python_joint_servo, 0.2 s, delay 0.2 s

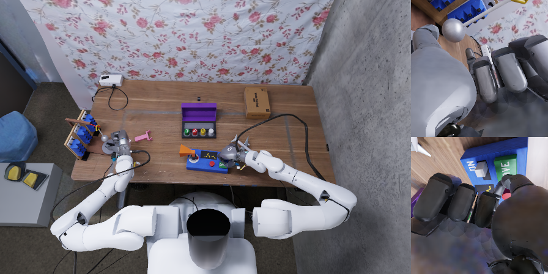R joints -36 -81 -52 -135 -30 -1 20, 381 -107 78, 0 -1 -100, -85 -52 0, 0, tips -48 -160 222, -50 -164 224, -21 -142 134, -1 -145 130, 17 -145 120. L joints 77 67 15 -113 116 14 -38, 493 511 124, 27 96 -9, 96 -25 15, 53, tips -82 136 217, -82 202 217, -35 150 115, -16 152 116, 7 158 113. Camera -142 16 1306, 49 -2 -87, 0 -100 2
right.servo_j([-0.622, -1.406, -0.907, -2.358, -0.524, -0.016, 0.350])
right.gripper.move(0.000)
right.move_thumb(-0.048, -0.160, 0.222)
right.move_index(-0.050, -0.164, 0.224)
right.move_middle(-0.021, -0.142, 0.134)
right.move_ring(-0.001, -0.145, 0.130)
right.move_little(0.017, -0.145, 0.120)
left.servo_j([1.343, 1.173, 0.263, -1.980, 2.023, 0.252, -0.657])
left.gripper.move(0.053)
left.move_thumb(-0.082, 0.136, 0.217)
left.move_index(-0.082, 0.202, 0.217)
left.move_middle(-0.035, 0.150, 0.115)
left.move_ring(-0.016, 0.152, 0.116)
left.move_little(0.007, 0.158, 0.113)

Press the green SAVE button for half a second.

right.move_thumb(-0.049, -0.159, 0.223)
right.move_index(-0.050, -0.163, 0.224)
right.move_little(0.017, -0.146, 0.120)
left.servo_j([1.339, 1.162, 0.276, -2.014, 2.046, 0.240, -0.694])
left.gripper.move(0.056)
left.move_thumb(-0.082, 0.137, 0.217)
